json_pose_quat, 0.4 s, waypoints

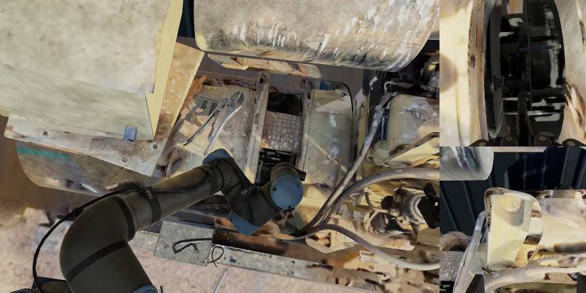R 379 -483 1336, 85 0 -53, 0 -100 1, 88. L 496 -192 965, 45 -6 -89, 10 100 -1, 12. Camera 146 -41 2064, 34 4 -94, 13 -99 0
{"right": {"position": [0.379, -0.483, 1.336], "rotation": [0.004, 0.875, 0.004, 0.484], "gripper": 0.088}, "left": {"position": [0.496, -0.192, 0.965], "rotation": [0.234, 0.045, 0.971, -0.018], "gripper": 0.012}}

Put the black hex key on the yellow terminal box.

{"left": {"position": [0.510, -0.191, 0.967], "rotation": [0.170, 0.044, 0.984, -0.025], "gripper": 0.000}}
